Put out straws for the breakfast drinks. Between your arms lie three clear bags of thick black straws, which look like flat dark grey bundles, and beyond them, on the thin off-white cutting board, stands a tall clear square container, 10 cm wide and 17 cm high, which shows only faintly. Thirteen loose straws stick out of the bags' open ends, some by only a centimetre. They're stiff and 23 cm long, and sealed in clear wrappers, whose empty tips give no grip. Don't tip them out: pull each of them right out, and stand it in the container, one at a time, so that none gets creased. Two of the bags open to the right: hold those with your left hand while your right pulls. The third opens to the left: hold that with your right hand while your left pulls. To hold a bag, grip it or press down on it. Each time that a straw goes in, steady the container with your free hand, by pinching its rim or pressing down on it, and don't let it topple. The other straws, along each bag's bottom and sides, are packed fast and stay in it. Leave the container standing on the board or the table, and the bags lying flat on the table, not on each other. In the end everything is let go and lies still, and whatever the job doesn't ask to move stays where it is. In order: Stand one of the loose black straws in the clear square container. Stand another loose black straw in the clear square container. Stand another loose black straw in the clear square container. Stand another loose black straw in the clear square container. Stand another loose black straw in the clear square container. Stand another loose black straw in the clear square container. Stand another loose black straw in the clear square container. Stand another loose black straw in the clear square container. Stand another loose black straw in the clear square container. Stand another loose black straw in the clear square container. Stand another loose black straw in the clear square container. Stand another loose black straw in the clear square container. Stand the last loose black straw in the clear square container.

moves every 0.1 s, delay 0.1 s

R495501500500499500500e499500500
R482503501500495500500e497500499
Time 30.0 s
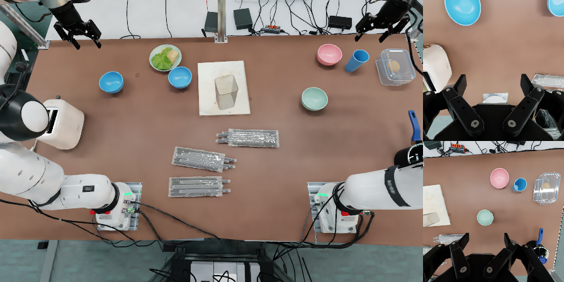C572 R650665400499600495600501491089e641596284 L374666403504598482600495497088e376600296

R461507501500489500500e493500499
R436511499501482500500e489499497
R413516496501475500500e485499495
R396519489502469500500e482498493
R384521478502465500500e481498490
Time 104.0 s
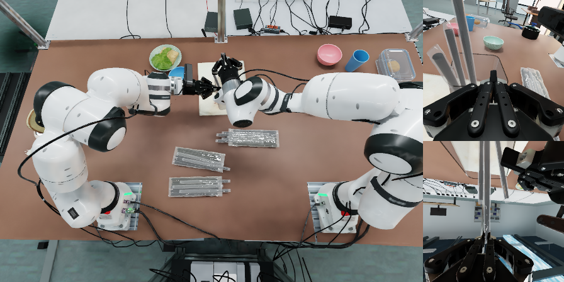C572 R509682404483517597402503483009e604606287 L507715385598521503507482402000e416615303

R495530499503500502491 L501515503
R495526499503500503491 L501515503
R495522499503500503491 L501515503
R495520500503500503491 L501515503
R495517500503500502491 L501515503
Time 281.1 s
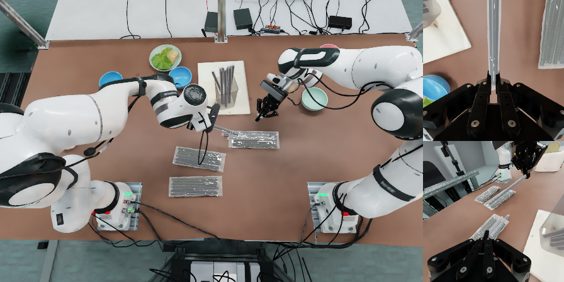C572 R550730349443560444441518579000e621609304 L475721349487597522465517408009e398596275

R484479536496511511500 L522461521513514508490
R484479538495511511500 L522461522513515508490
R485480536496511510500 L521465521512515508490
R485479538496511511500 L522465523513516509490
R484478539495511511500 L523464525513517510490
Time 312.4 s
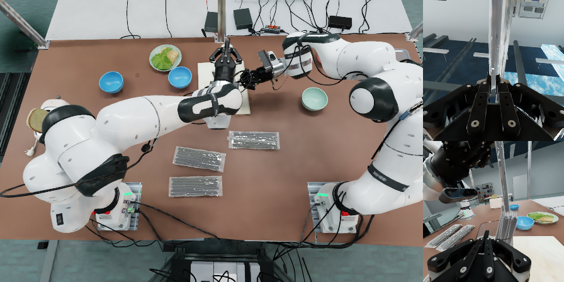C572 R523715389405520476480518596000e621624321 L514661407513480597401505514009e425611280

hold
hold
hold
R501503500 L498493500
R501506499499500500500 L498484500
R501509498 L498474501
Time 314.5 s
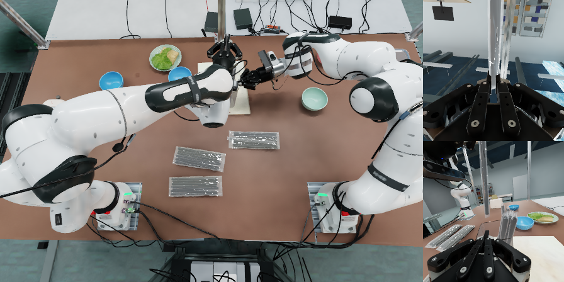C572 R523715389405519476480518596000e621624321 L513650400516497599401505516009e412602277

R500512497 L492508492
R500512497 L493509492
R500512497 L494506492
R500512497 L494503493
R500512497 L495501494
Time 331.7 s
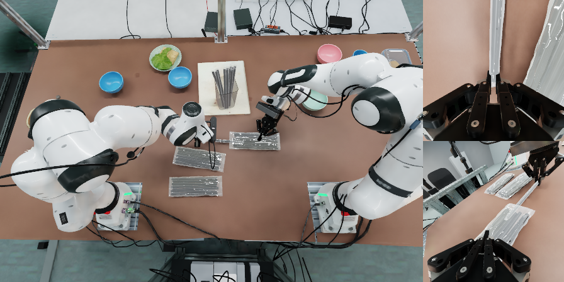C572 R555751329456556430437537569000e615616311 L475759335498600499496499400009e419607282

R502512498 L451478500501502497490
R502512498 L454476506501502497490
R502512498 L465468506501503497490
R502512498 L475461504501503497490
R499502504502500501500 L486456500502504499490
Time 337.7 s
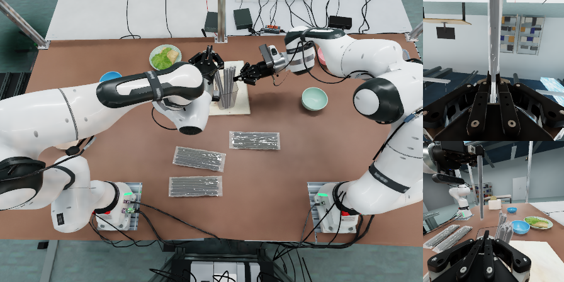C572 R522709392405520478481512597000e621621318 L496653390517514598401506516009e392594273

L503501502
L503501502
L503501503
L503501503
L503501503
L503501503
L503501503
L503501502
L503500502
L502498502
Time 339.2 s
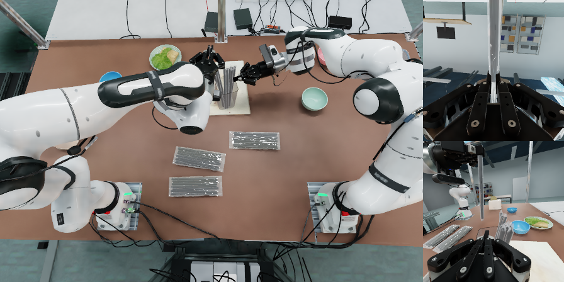C572 R522709392405520478480512597000e621621318 L497653391517514598401505516009e393595274

hold
R501506497498500499500 L505500502
R501514496497500499500 L512499505
R502521494496500498500 L520498508
R502526494495500498500 L527499510
R501528495495499498500 L528502510
R500529496495499499500 L526505510
R499522499496499499500 L519510507
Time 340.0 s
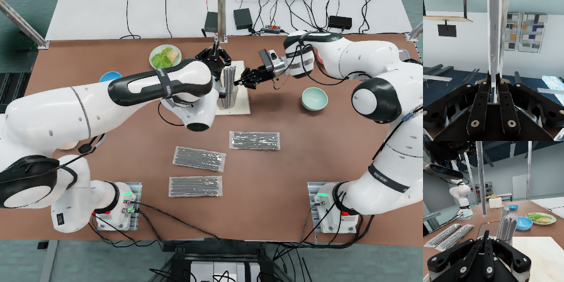C572 R523714389405521477481517597000e621622319 L504651393518512598402506517009e398596275

R499516500 L513514505
R499516502 L507524502
R499516502 L503533501
R499516502 L501541500
R499516502 L500546499
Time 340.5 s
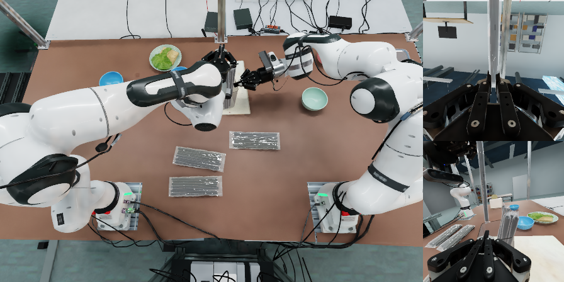C572 R523715389405519477480518596000e621623320 L508658395517513598402505517009e406599276

R499516502 L500549499
R500516503 L498549498
R500515503 L497548497
R500515503 L496546497
R501515503 L496545497
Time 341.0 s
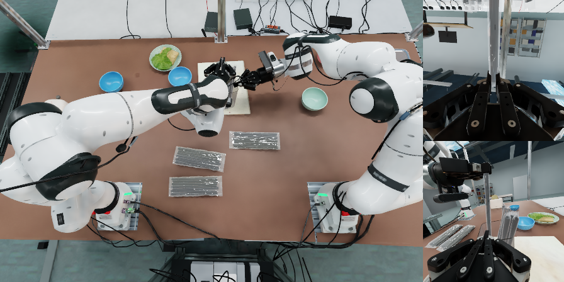C572 R523715389405519476480518596000e621624320 L509677396517514597402505516009e414603278

R501515503 L497543496
R501515503 L497530496
R501515503 L497526496
R501515503 L497521497
R501515503 L497519497
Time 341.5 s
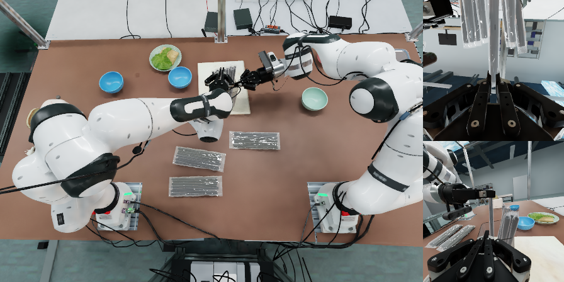C572 R523715389405519476480518596000e621624320 L509692395517515597401505516009e421608280

R501515503 L498516497
R501515503 L498514497
R501515503 L499512497
R501515503 L499509498
R501515503 L499508498
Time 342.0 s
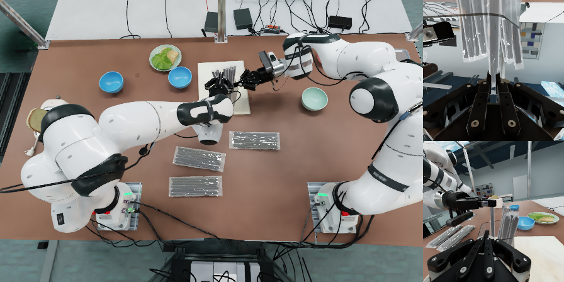C572 R523715389405519476480518596000e621624320 L508699395517515597401505516009e425610280

R501515503 L499507499
R501515503 L499507499
R501515503 L500506499
R501515503 L500504499
R501515503
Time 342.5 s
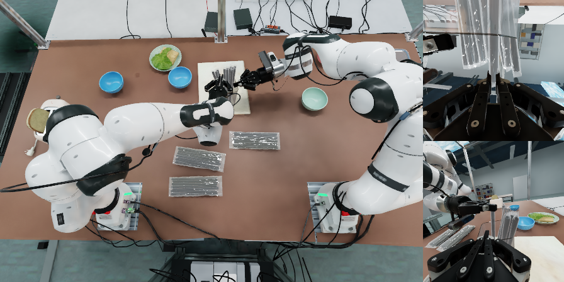C572 R523715389405519476480518596000e621624320 L508702395517515597401505516009e426611281

R501515503
R501515503 L500497499
R501515503 L500497499
R501515503 L500498499
R501515503
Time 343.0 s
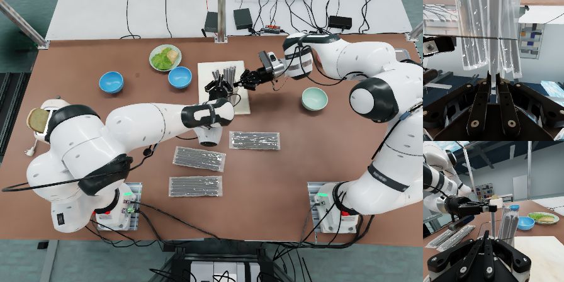C572 R523715389405519476480518596000e621624320 L508703395517514598401505516009e427612281

R501515503
R501515503
R501515503
R501515503
R501515503
R501515503
R501515503 L499499498500500500517
R501515503 L499499498500500500516
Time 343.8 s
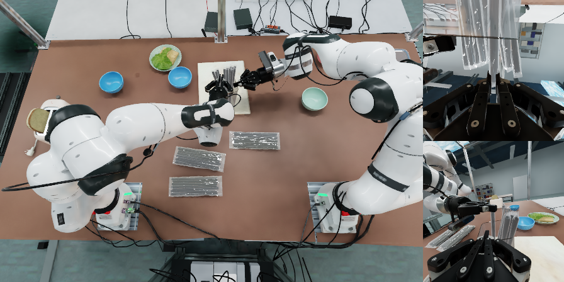C572 R523715389405519476480518596000e621624320 L508703395517514598401505516009e427612281

R501515503 L499499497500500500516
R501515503 L498499496500500500506
R501515503 L497497486
R501515503 L495496476
R500503505501500498500 L491492464
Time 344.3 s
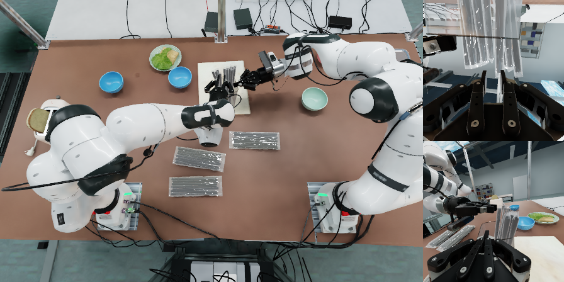C572 R523715389405519476480518596000e621624320 L509702394517513598401505516025e426612280

R499491508503500498500 L487488456
R500478512506500499500 L478485454499499500506
R502466515508500500500 L470484456498498500506
R511465514507500500500 L460486461497497500513
R521470512506500500500 L454487466497497500508
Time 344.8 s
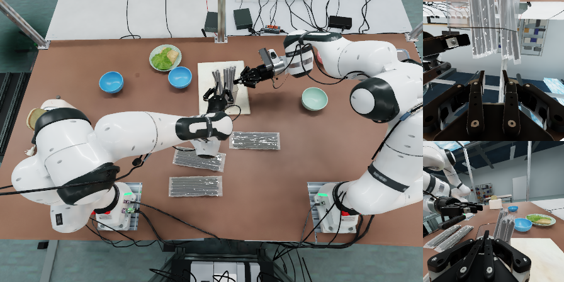C572 R523712391404519478480515597000e621623320 L507699381519511598402505519031e421607276

R534479511504499499514 L450489469497497500515
R544485509502498499508 L449490470497497500508
R550487507501498500525 L449490471498498500516
R550487507501498500513 L452490472498499500509
R536487502501498500516 L463492477498499500508
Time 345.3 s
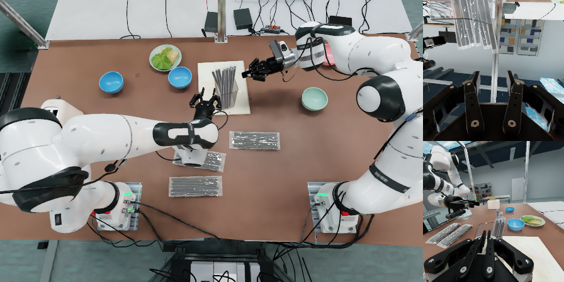C572 R535707397404520480482512598015e625621319 L492695373517512598401505516051e408599273

R531486500501498500528 L468492479499500500509
R526486498502497499524 L473492481499500500508
R524486497502497499524 L475493483499500500508
R523486498502497499511 L478494484
R521486498502497499521 L480494485499501501506
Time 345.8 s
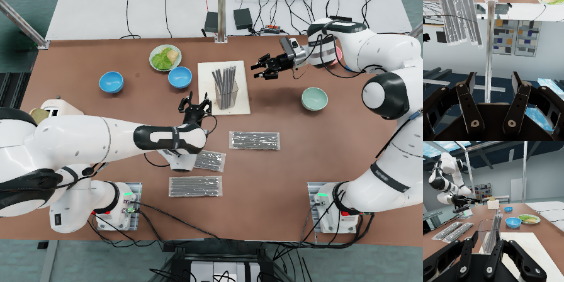C572 R545706400404520480482512598049e629620319 L482694368516513598401506515064e398596271

R519487498501497499521 L483494487500501501506
R517488497501498499520 L485494488500501501506
R515488498501498499508 L486495489
R514488497 L487495489
R515488497501497499500 L487495489
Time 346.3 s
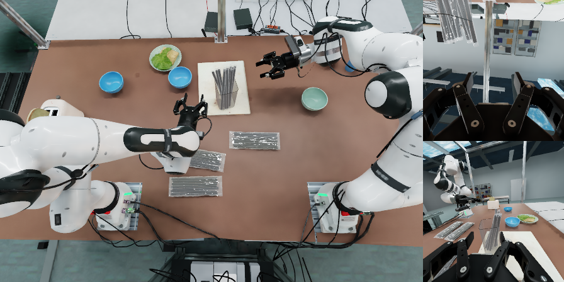C572 R550705401404520480482512598070e630620319 L478693366516513598401506516070e393594271

R513488497501497499500 L488495490
R511489497501497499500 L491496491
R508489496501497499500 L493496493
R506490496501497499500 L494496494
R506490496501497499500 L495497494
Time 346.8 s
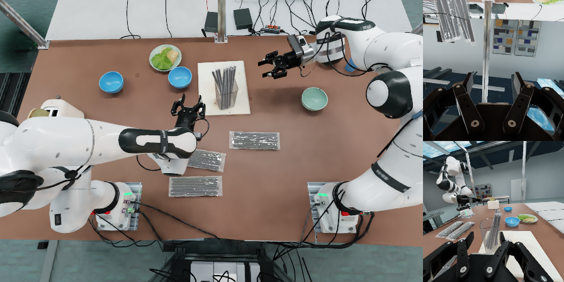C572 R552704401404519480482512598070e631620319 L476692365517513598401506516070e391594270

R506490496501497499500 L495497494
R505491498 L496497495
R503493499 L496497496
R500496499 L497498499
R498499499 L498499501
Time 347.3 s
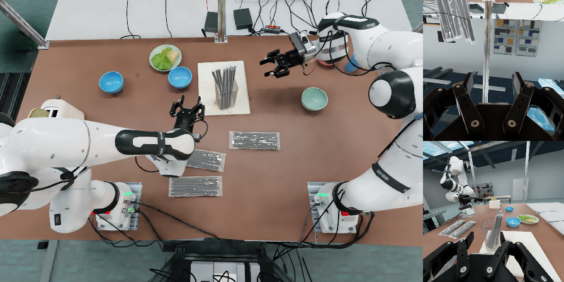C572 R554702400405521478480510597070e632619318 L475692363517513598402506517070e389594270

R498501499 L499500502
R499502500 L500502502
R500502501 L500502501
R500502501 L501502501
R500502501 L501502501
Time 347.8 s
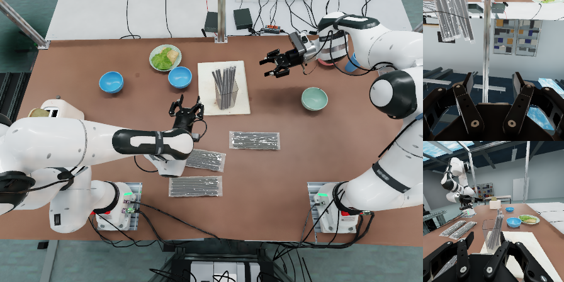C572 R554701400405520477479511597070e632618318 L474691363517513598402505517070e388593270

R500502501 L501502501
R499502501 L501502501
R499502501 L501502501
R499502501 L501502501
R500502501 L501502501
L501502500
L501502500
L501502500
L501502500
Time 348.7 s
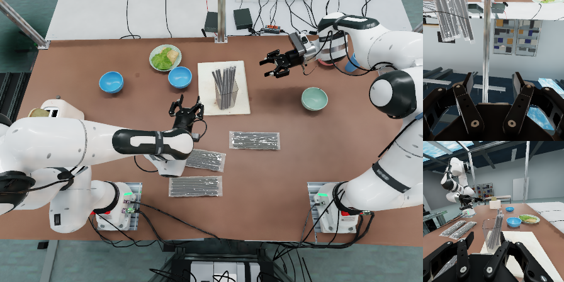C572 R554702400405520477479512597070e632619318 L474691363517513598402505517070e388593270

L501502500
L501502501
L501502501
hold
hold
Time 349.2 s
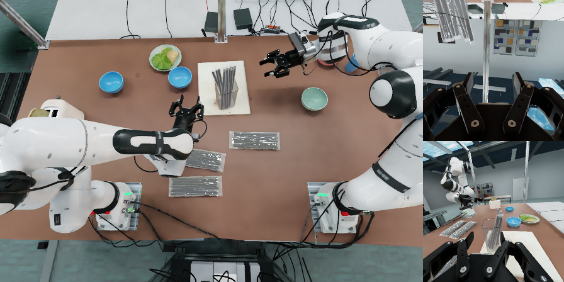C572 R554702400405520478480512597070e632619318 L474691363517513598402505517070e388593270

done
